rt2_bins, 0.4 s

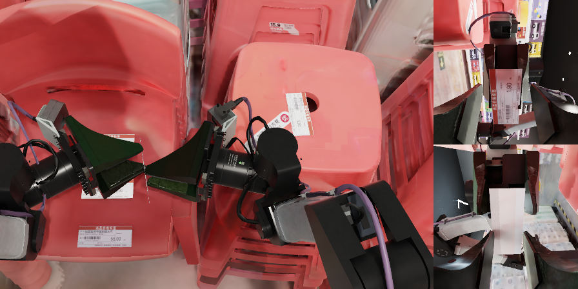R 352 41 172, 25 97 -2, -2 -2 -100, 36. L 380 74 172, 52 -86 -1, 2 0 100, 60. Camera 2 -1 928, 47 -6 -88, -3 -100 6

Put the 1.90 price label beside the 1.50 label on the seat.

0 128 128 128 128 128 128 170 129 125 128 128 128 128 80
